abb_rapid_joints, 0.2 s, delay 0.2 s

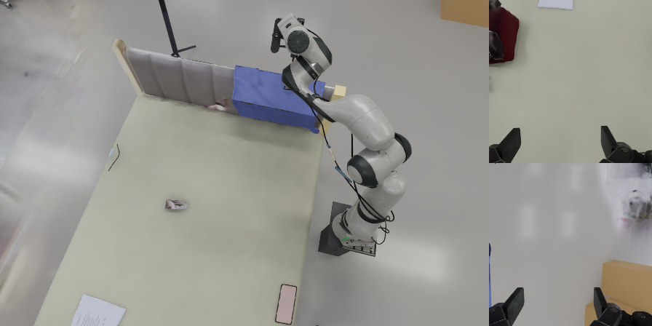R joints -20 6 -25 -82 -33 120 -38, 444 -869 624, 4 -74 -67, 2 -67 74, 80. L joints 7 -64 4 -163 -1 126 11, 346 351 385, 46 0 -89, -3 -100 -2, 89. Camera 417 149 1626, 9 -38 -92, -97 -24 0
T_ROB_R: MoveAbsJ [-19.6,5.9,-25.0,-81.6,-33.1,120.5,-38.2], vmax, fine, tool0;
T_ROB_R: g_MoveTo 80.5;
T_ROB_L: MoveAbsJ [7.0,-63.5,3.7,-163.1,-0.8,126.5,10.7], vmax, fine, tool0;
T_ROB_L: g_MoveTo 89.2;

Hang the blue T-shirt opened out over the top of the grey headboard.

T_ROB_R: MoveAbsJ [-17.8,1.8,-23.6,-82.0,-32.3,113.1,-39.5], vmax, fine, tool0;
T_ROB_R: g_MoveTo 89.0;
